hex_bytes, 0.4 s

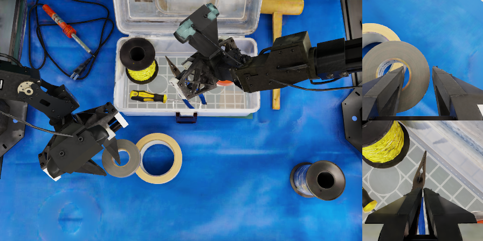R 13 603 258, -48 77 42, 72 8 69, 0. L -134 545 30, 41 75 -52, -77 -3 -64, 23. Camera 678, 0 98 21, 100 0 0

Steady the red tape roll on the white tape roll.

7E08EB6E7BBB7977CCFFF9F23CF804A587FE546FFF
